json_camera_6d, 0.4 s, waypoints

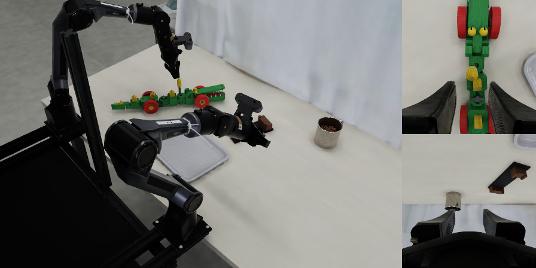R 153 -3 1149, 53 14 84, -71 -47 52, 43. L -92 -226 1463, 20 70 68, 15 67 -73, 35. Camera 967, 0 -74 -68
{"right": {"position": [0.153, -0.003, 1.149], "rotation": [-0.467, 0.871, 0.153, -0.709, -0.473, 0.524], "gripper": 0.043}, "left": {"position": [-0.092, -0.226, 1.463], "rotation": [0.968, -0.249, -0.033, 0.147, 0.667, -0.730], "gripper": 0.035}}

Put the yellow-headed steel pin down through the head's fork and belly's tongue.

{"right": {"position": [0.143, 0.028, 1.138], "rotation": [-0.534, 0.836, 0.125, -0.667, -0.507, 0.546], "gripper": 0.044}, "left": {"position": [-0.091, -0.226, 1.464], "rotation": [0.966, -0.254, -0.037, 0.149, 0.670, -0.727], "gripper": 0.034}}
